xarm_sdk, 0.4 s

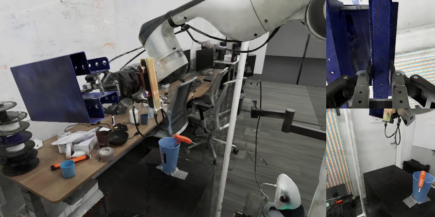R 553 234 428, 0 100 -2, -19 -2 -98, 27. Camera 192 527 581, 45 -81 -37, -88 -48 0
arm.set_servo_cartesian([553.0, 234.0, 428.3, -91.3, 11.1, -0.3])
arm.set_gripper_position(258)

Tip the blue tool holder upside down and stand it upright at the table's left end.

arm.set_servo_cartesian([531.8, 219.4, 357.9, -121.0, 5.0, -3.1])
arm.set_gripper_position(3)
